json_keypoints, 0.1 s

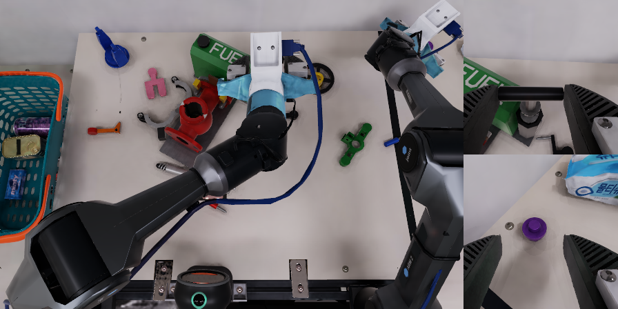R 563 -455 53, 46 -65 -60, -81 -59 1, 59. L 446 -78 172, 84 -9 -53, -4 -99 11, 64. Camera 106 -15 709, 28 1 -96, 0 -100 -1
{"right": {"points": [507.0, -376.8, 124.7, 594.7, -431.8, 52.2, 530.7, -478.2, 53.1]}, "left": {"points": [344.6, -66.7, 234.9, 444.1, -119.6, 176.0, 447.7, -36.0, 167.1]}}

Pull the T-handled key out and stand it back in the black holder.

{"right": {"points": [507.0, -376.8, 124.5, 594.3, -432.1, 52.0, 531.2, -477.9, 52.9]}, "left": {"points": [344.9, -66.7, 231.0, 445.3, -113.8, 172.6, 448.5, -42.0, 164.8]}}
